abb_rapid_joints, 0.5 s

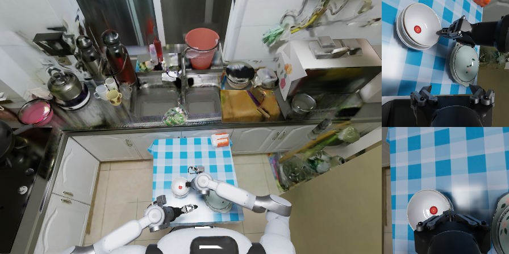R joints -27 65 -42 96 118 -21 64, 374 41 73, 17 24 -96, -2 -97 -25, 4. L joints 67 -34 16 -127 -114 16 -41, 228 30 151, 20 -58 -79, 18 -77 61, 89. Camera 76 44 1363, 49 -2 -87, -3 -100 1
T_ROB_R: MoveAbsJ [-27.5,65.4,-42.1,96.5,118.4,-20.6,63.7], vmax, fine, tool0;
T_ROB_R: g_MoveTo 4.4;
T_ROB_L: MoveAbsJ [66.7,-34.1,16.0,-127.3,-113.7,16.2,-41.0], vmax, fine, tool0;
T_ROB_L: g_MoveTo 88.6;

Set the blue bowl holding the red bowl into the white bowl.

T_ROB_R: MoveAbsJ [-28.0,65.7,-42.7,95.3,117.3,-20.7,62.3], vmax, fine, tool0;
T_ROB_R: g_MoveTo 0.0;
T_ROB_L: g_MoveTo 89.8;
